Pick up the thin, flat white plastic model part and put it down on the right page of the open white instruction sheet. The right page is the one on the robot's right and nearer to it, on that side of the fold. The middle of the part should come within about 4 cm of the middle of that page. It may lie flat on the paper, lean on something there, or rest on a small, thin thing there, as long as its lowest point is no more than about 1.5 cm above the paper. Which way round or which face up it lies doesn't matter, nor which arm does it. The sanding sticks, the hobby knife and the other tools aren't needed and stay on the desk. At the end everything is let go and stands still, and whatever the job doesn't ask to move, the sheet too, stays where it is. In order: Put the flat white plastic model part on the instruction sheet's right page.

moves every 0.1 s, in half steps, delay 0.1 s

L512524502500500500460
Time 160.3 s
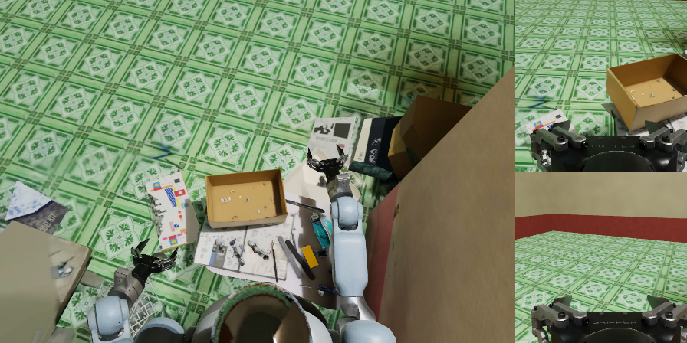C566 R553778405486528595599500514104e564776244 L416782315523560576596498473104e425742171

L525548505500500500460
L535564503498498498460e487486494
L537566503496496499460e477482493
L542572498494498499462
L540570501492492499474
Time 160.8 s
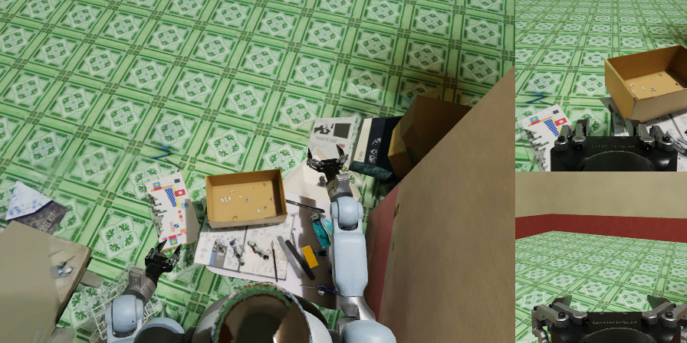C566 R553778405486528595599500514104e564776244 L423795317521562576597499475038e425741171

L539568503490488499489e499510508
L543564506490486499500e489510511
L543568502490488501500
L545568504490488499500
L541568505488486500500e509530523
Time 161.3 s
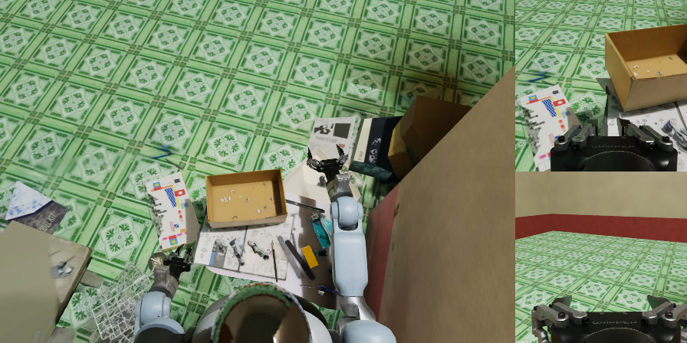C566 R553778405486528595599500514104e564776244 L431812317510568572599499487027e427745174

L538564509490486499500e498530529
L535560507490490501500
L529554504492490501500
L525542505494492499500e497520521
L517528504496494499500e470510518
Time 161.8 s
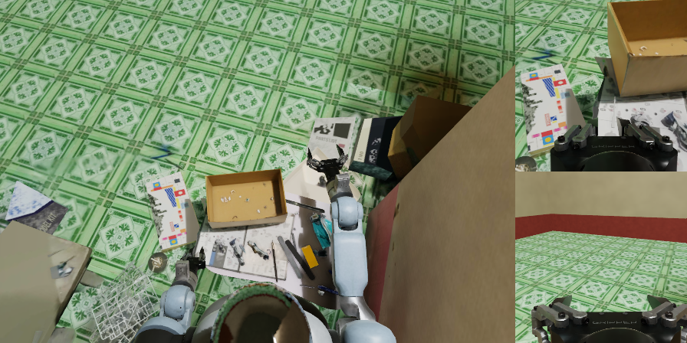C566 R553778405486528595599500514104e564776244 L438826319502574567600499499027e430752179

L511522505496498501500
L511522505496498501500
L508522503498496500500
L508518503498496500500e466504517
L506514501e450502519
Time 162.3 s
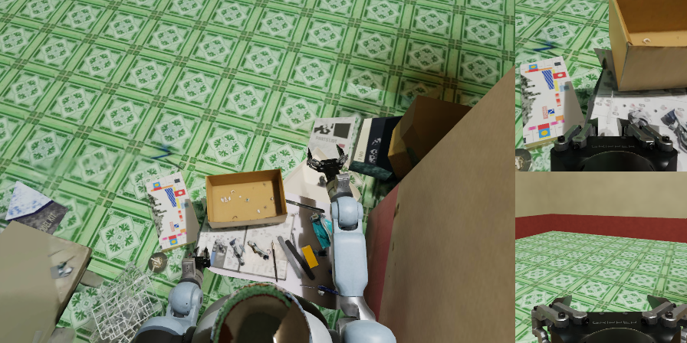C566 R553778405486528595599500514104e564776244 L440831320499576565600499503027e427754183

L506510503498500502500
L508512501
L506514501498498500500e470504518
L504512501e458502522
L504506501
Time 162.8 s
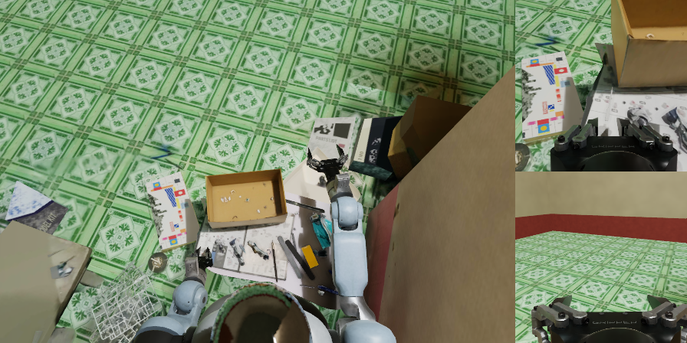C566 R553778405486528595599500514104e564776244 L440833320497576565600500504027e421755186

L504502501
hold
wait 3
L504512512498498500500
L507520519
L509518523500496498500e484516532
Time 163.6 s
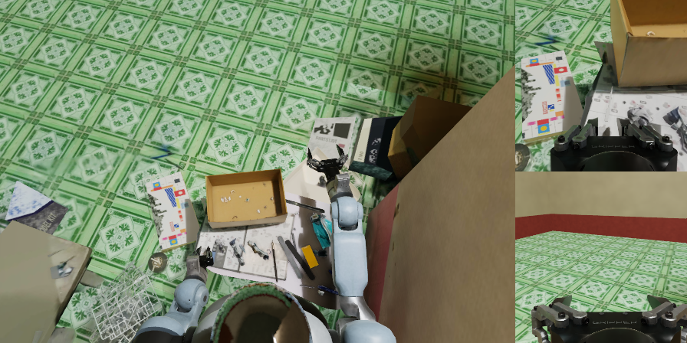C566 R553778405486528595599500514104e564776244 L441835322497577564600500505027e418757189

L504516518e474510530
L504512518
L504510514
L503508510
L503506506e474500518
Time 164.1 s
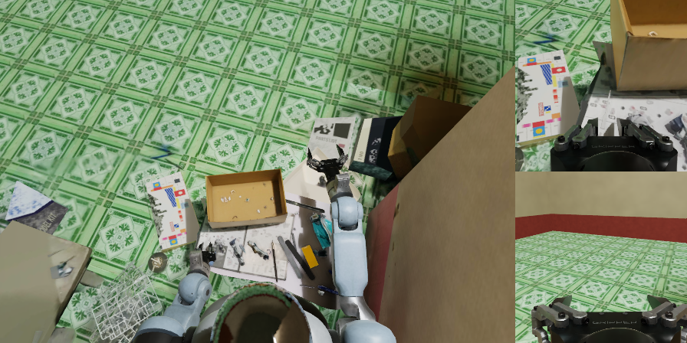C566 R553778405486528595599500514104e564776244 L442838326496577564600500506027e416759195

L503508506e468498520
L501510506
L503512504
L500508502
Le481498511
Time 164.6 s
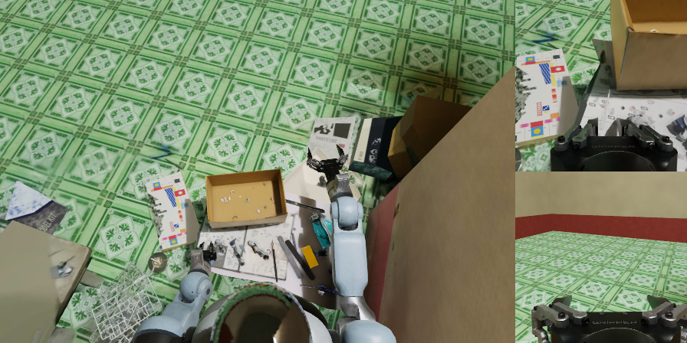C566 R553778405486528595599500514104e564776244 L442841327496577564600500506027e412759198

Le481496509
hold
hold
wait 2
L500504500
L500508500
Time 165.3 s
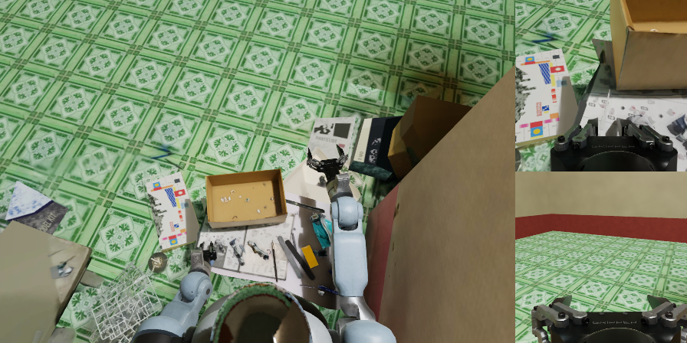C566 R553778405486528595599500514104e564776244 L442841327496577564600500506027e410759199

L502506500
L504506497
L507506495500498500488e480496513
L509506495500498500488e476496515
L509506495498502500484
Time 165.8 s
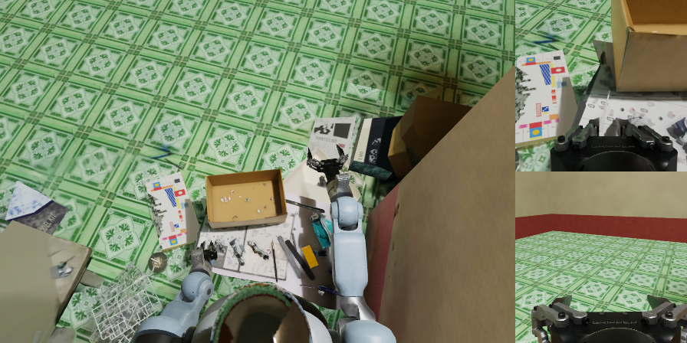C566 R553778405486528595599500514104e564776244 L443841328496576565600499507018e409759200

L507506495498502500490
L505506495498500500487
L501504496498500502492
L499504496e493498505
L499504496e491498505
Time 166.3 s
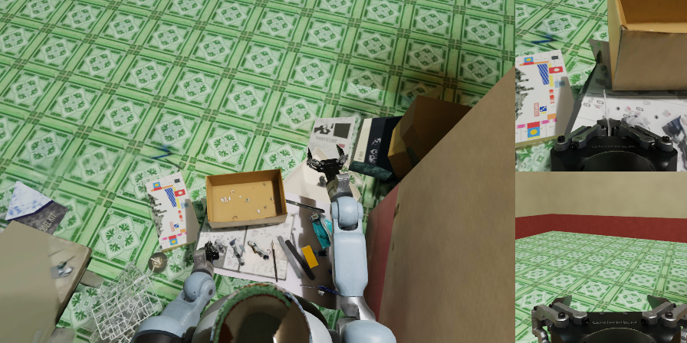C566 R553778405486528595599500514104e564776244 L444841327496576565600500507005e408759201

L499504496
L499488494
L501474494
L501444476
L501424460e462458469
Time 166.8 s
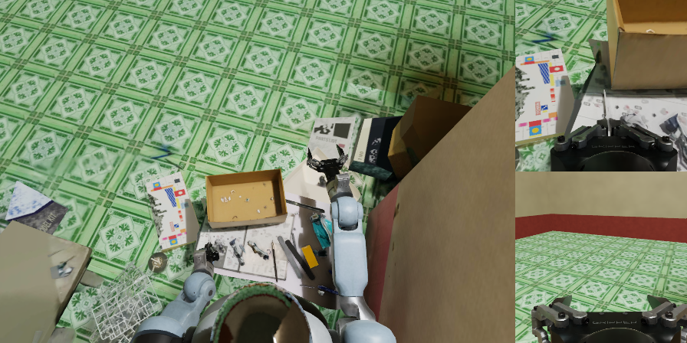C566 R553778405486528595599500514104e564776244 L444837325495577564600501507005e406758200

L504448469e467468480
L507476491
L504496499
hold
hold
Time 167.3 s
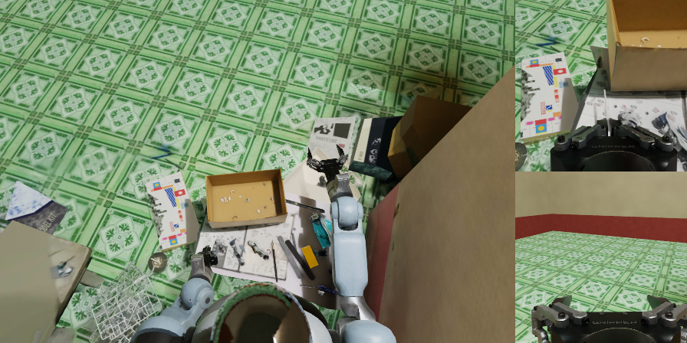C566 R553778405486528595599500514104e564776244 L445831321495577564600500507005e401753198

hold
L526494499500514500496
L552490497500530500496
L568488499502534500496
L573490502502530500496e462498549
L571492503500526498496e467504553
L568492507500526500496
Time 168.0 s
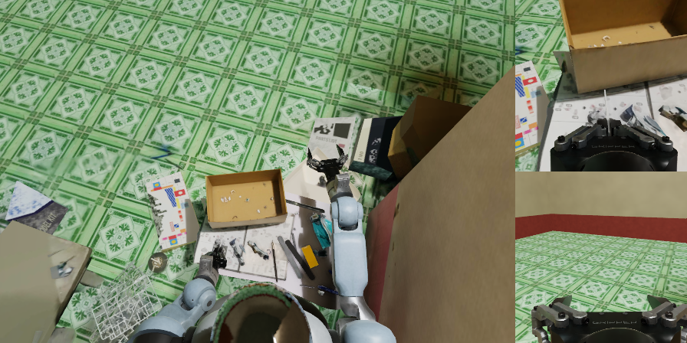C566 R553778405486528595599500514104e564776244 L460829320512577563598500482005e395753205

L574494508500526500496
L576494510502526500496
L545496508502514500496e483506551
L545502508500514500496e482506559
L560504510500524502496
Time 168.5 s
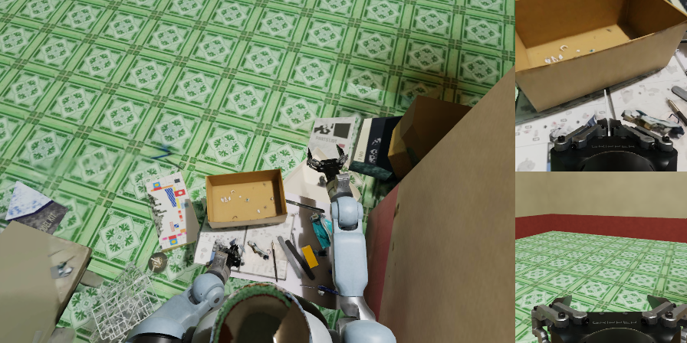C566 R553778405486528595599500514104e564776244 L474828322522577560594500466005e392755216

L576504512500528500496
L544502510500516500496
L544508510500516500496e492504560
L558518510500524500496e492504578
L559518518502526502496
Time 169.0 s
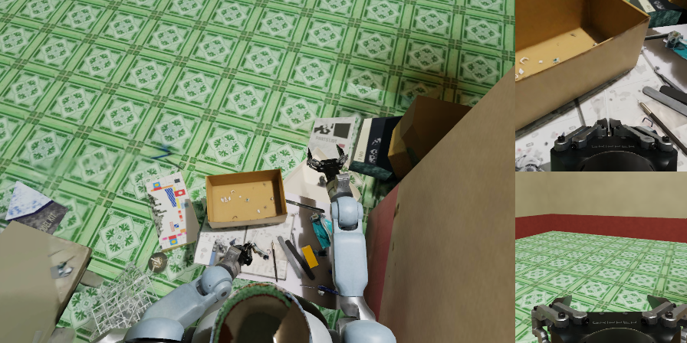C566 R553778405486528595599500514104e564776244 L490830324535577554584499447005e391758231

L544524514502524502496
L536526511500522500496
L523526509500518500496e488488562
L515520510502514502496e486486560
L507516507503510504496
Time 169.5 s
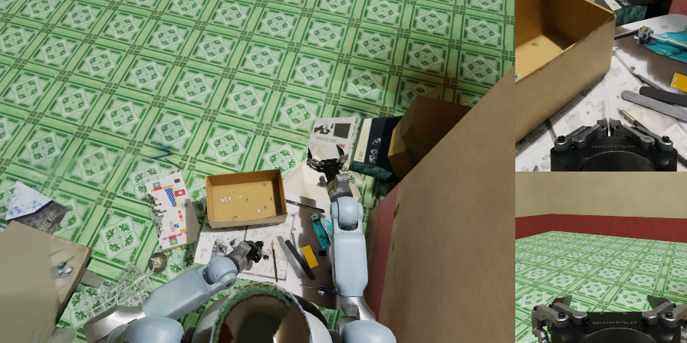C566 R553778405486528595599500514104e564776244 L499836326544576547574500433005e390758244

L507514505500508500496
L504514503
L501514506500504502496e494490529
L502512502e492488533
L501510506
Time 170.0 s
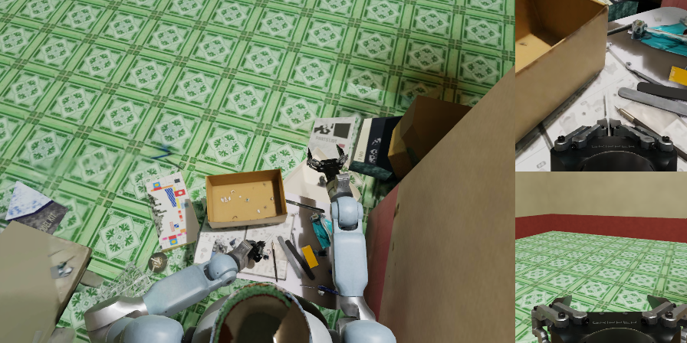C566 R553778405486528595599500514104e564776244 L501839327546577545571500429005e390756250

L500512502500504500496
L502512502
L501506504
Le496494515
Le496494515
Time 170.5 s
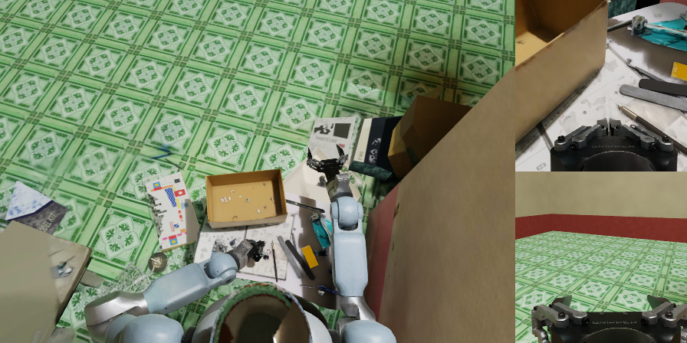C566 R553778405486528595599500514104e564776244 L501841326547577544570499428005e389755253

hold
hold
hold
L498500502500500500514
L498500502500500500512
L498500502500500500510
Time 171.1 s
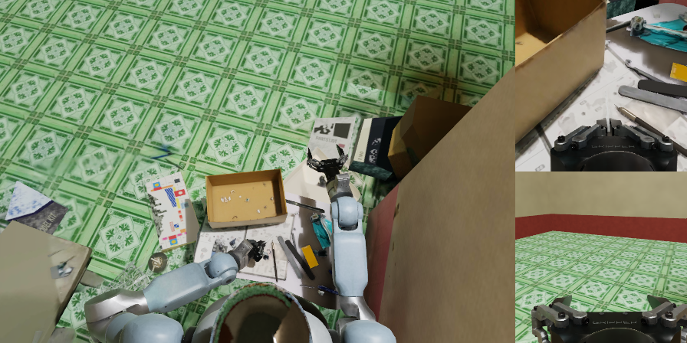C566 R553778405486528595599500514104e564776244 L501841327546577544569500428013e389755255

hold
hold
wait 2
L499480496500500500507
L497460494500500500507
L488424487502500500519
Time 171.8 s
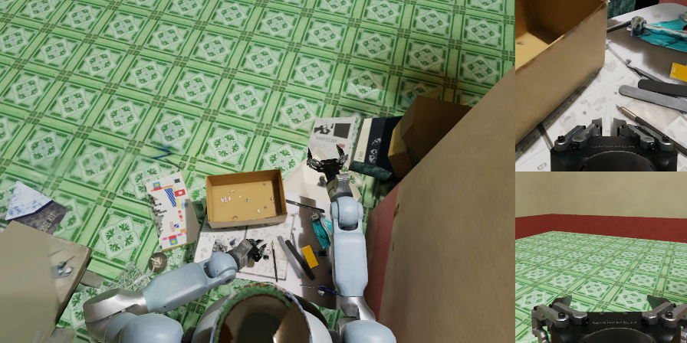C566 R553778405486528595599500514104e564776244 L500838326546577544569500428021e387753255

L477400477502500500516
L487430481502502498511e464464501
L501470494e485482510
L502496498
hold
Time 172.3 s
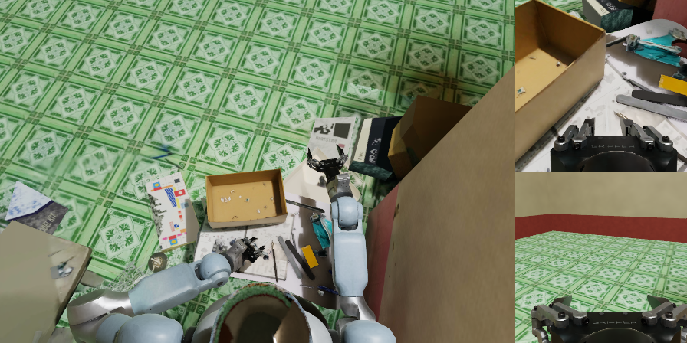C566 R553778405486528595599500514104e564776244 L497825324547576544569500428036e381747254

hold
hold
hold
hold
hold
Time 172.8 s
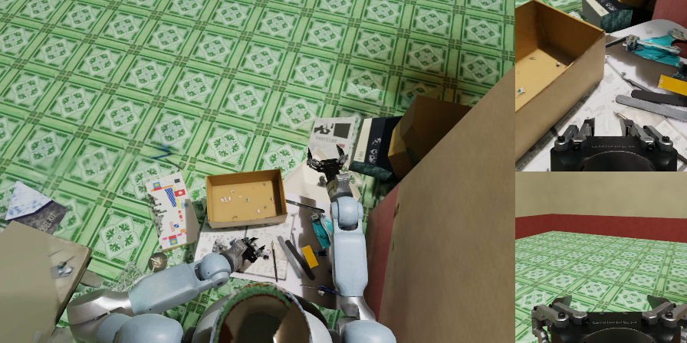C566 R553778405486528595599500514104e564776244 L497825323547576545569500428036e381747254

hold
hold
hold
hold
hold
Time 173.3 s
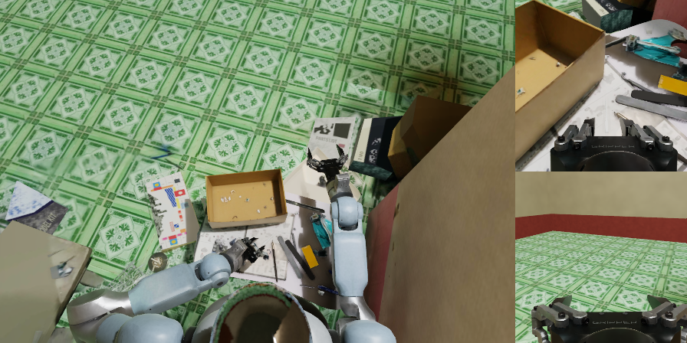C566 R553778405486528595599500514104e564776244 L497825323547576545569500428036e381747254

hold
hold
hold
hold
hold
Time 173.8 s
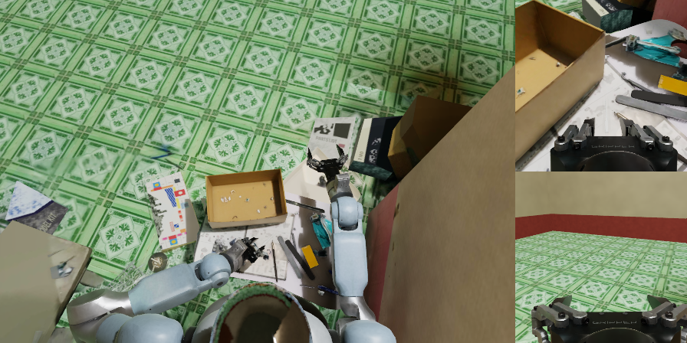C566 R553778405486528595599500514104e564776244 L497825323547576545569500428036e381747254

done
